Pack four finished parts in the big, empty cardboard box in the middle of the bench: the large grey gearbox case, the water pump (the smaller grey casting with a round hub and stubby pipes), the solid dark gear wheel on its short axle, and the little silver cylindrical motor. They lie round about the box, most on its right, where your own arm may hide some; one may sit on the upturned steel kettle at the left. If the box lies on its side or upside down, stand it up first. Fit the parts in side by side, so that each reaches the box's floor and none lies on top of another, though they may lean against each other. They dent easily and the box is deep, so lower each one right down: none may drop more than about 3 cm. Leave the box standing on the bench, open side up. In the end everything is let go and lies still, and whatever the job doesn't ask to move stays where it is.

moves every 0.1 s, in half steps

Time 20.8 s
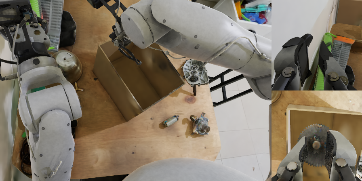C565 R528631343493588546574474562022e608576295 L464604335459500591591500541008e493657216

R572504502500496493490
R572508502500498493490e555474492
R572510502501502494490e553470489
R573512501503508495490
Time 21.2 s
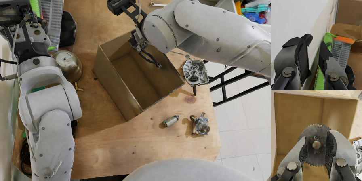C565 R543632343496589546572470563022e620572294 L464604335459500591591500541008e493657216

R570518499501512498490
R566526494499516502490
R564530493498520503490
R561538491498522503490e540502491
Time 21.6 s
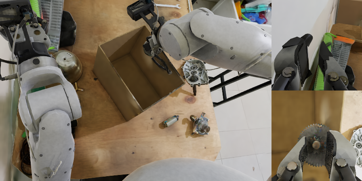C565 R556637342501589546579471554022e630573292 L464604335459500591591500541008e493657216

R558544492498524503490e535504490
R545552494499514502490
R533562496499506502490
R520574493
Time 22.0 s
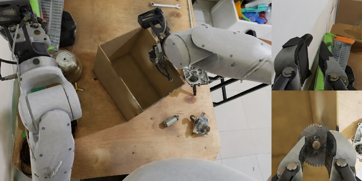C565 R565646341504589546585473545022e636576291 L464604335459500591591500541008e493657216

R510574494
R504574493
R501574494
R500576496
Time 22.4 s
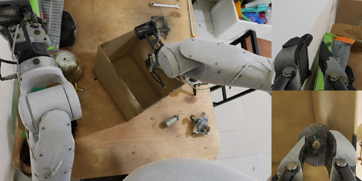C565 R566662341504589546586474544022e636585292 L464604335459500591591500541008e493657216

R500576496
R500576496
R500574496
R500574493e492560498
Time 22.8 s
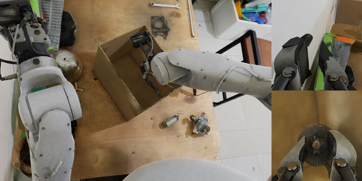C565 R566676342504589546586473544022e634594293 L464604335459500591591500541008e493657216

R500576493e493564496
R496576491
R497568494
R497546494
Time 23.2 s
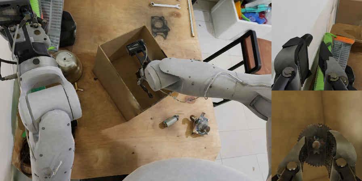C565 R566689341504589545586474544022e633604292 L464604335459500591591500541008e493657216

R499538495
R497534498
R498534496
R497528494e497530494
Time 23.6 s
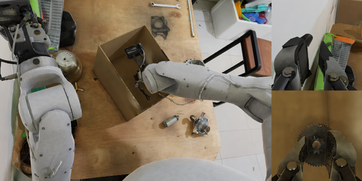C565 R566695341504589545586474544022e632607291 L464604335459500591591500541008e493657216

R498518496e500526493
R497518494
R499516497
R499516497
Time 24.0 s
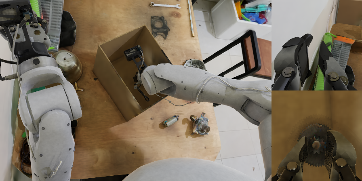C565 R567699341504589545586473544022e632611290 L464604335459500591591500541008e493657216

R497516498
R495516497
R495510497500500500521
R497504498500500500521
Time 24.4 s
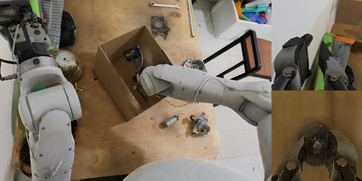C565 R566700341504589545586473544024e631612290 L464604335459500591591500541008e493657216

R498504496500498500517
R498504496
R499504495
R499504495
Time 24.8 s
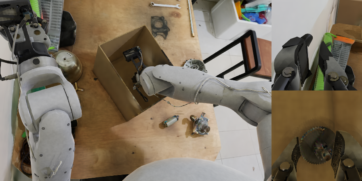C565 R566700341504589546586473544042e631612290 L464604335459500591591500541008e493657216

R498502496
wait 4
R499480490
R498458480
R500420488
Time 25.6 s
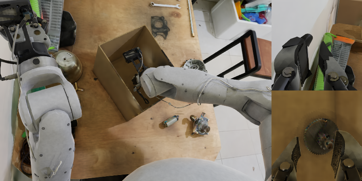C565 R566695337504589545585474545042e633609290 L464604335459500591591500541008e493657216

R502394497
R501378505
R499374509e521446503
R499372509e519448499
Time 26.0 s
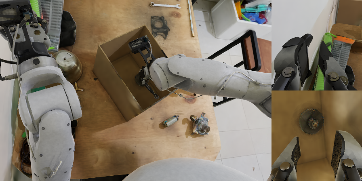C565 R566673336505589544585473545042e637597291 L464604335459500591591500541008e493657216

R500374504
R507382495498502499500
R512392486495504497500
R517420478485508489500
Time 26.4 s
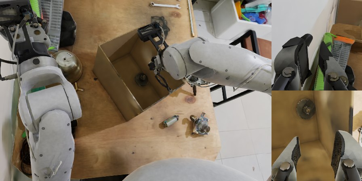C565 R568652333508592539585473545042e638584291 L464604335459500591591500541008e493657216

R520442472475510483500
R524462466472510480507e462418499
R527472460472512480507e458404492
R536478461473512478508
